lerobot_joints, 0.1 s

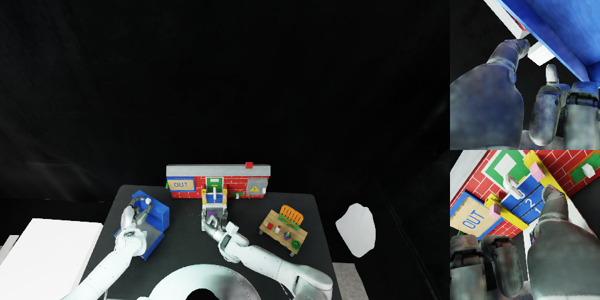R joints 47 -35 16 100 108 9 4, 498 -4 175, 99 4 15, 4 -100 0, 92, tips -67 -39 199, -67 -148 199, -26 -72 102, -8 -80 92, 10 -88 83. L joints 9 -57 65 103 -75 -48 -14, 509 328 200, 84 -47 -28, 49 87 0, 36, tips -47 75 194, -46 119 194, -23 77 100, -6 82 91, 13 89 80. Camera -47 -36 1183, 68 -1 -73, 2 -100 3
{"right_j1.pos": 46.9, "right_j2.pos": -35.4, "right_j3.pos": 16.4, "right_j4.pos": 100.1, "right_j5.pos": 107.5, "right_j6.pos": 8.8, "right_j7.pos": 4.3, "right_grip.pos": 97, "right_thumb_x.pos": -66.8, "right_thumb_y.pos": -38.6, "right_thumb_z.pos": 198.7, "right_index_x.pos": -67.2, "right_index_y.pos": -148.5, "right_index_z.pos": 199.1, "right_middle_x.pos": -26.1, "right_middle_y.pos": -71.9, "right_middle_z.pos": 102.4, "right_ring_x.pos": -8.2, "right_ring_y.pos": -79.8, "right_ring_z.pos": 91.7, "right_little_x.pos": 9.7, "right_little_y.pos": -87.6, "right_little_z.pos": 83.0, "left_j1.pos": 8.7, "left_j2.pos": -57.1, "left_j3.pos": 65.0, "left_j4.pos": 103.2, "left_j5.pos": -74.6, "left_j6.pos": -47.8, "left_j7.pos": -13.6, "left_grip.pos": 37, "left_thumb_x.pos": -46.8, "left_thumb_y.pos": 74.5, "left_thumb_z.pos": 194.2, "left_index_x.pos": -45.6, "left_index_y.pos": 119.4, "left_index_z.pos": 193.7, "left_middle_x.pos": -23.0, "left_middle_y.pos": 77.1, "left_middle_z.pos": 99.9, "left_ring_x.pos": -5.7, "left_ring_y.pos": 82.4, "left_ring_z.pos": 90.6, "left_little_x.pos": 13.3, "left_little_y.pos": 88.8, "left_little_z.pos": 80.0}

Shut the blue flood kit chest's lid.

{"right_j1.pos": 46.9, "right_j2.pos": -35.4, "right_j3.pos": 16.4, "right_j4.pos": 100.1, "right_j5.pos": 107.5, "right_j6.pos": 8.8, "right_j7.pos": 4.3, "right_grip.pos": 98, "right_thumb_x.pos": -66.7, "right_thumb_y.pos": -39.0, "right_thumb_z.pos": 198.9, "right_index_x.pos": -67.0, "right_index_y.pos": -148.0, "right_index_z.pos": 199.2, "right_middle_x.pos": -26.1, "right_middle_y.pos": -71.9, "right_middle_z.pos": 102.3, "right_ring_x.pos": -8.2, "right_ring_y.pos": -79.8, "right_ring_z.pos": 91.7, "right_little_x.pos": 9.7, "right_little_y.pos": -87.6, "right_little_z.pos": 83.0, "left_j1.pos": 9.2, "left_j2.pos": -52.4, "left_j3.pos": 67.4, "left_j4.pos": 101.5, "left_j5.pos": -79.1, "left_j6.pos": -44.4, "left_j7.pos": -15.4, "left_grip.pos": 39, "left_thumb_x.pos": -46.7, "left_thumb_y.pos": 74.8, "left_thumb_z.pos": 194.1, "left_index_x.pos": -45.4, "left_index_y.pos": 118.9, "left_index_z.pos": 193.6, "left_middle_x.pos": -23.0, "left_middle_y.pos": 77.1, "left_middle_z.pos": 99.9, "left_ring_x.pos": -5.7, "left_ring_y.pos": 82.4, "left_ring_z.pos": 90.5, "left_little_x.pos": 13.3, "left_little_y.pos": 88.8, "left_little_z.pos": 80.0}
